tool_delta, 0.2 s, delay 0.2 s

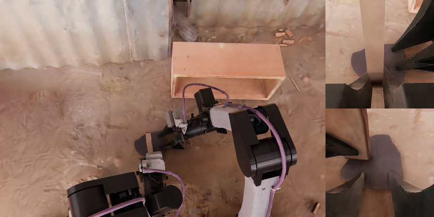R 8 844 287, -94 29 -20, -21 0 98, 40. L -27 826 241, -11 11 99, 99 -3 11, 13. Camera 864, 1 90 43, 100 -1 0

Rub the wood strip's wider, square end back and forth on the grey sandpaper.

R471493496500488507499 L496501523498497503487
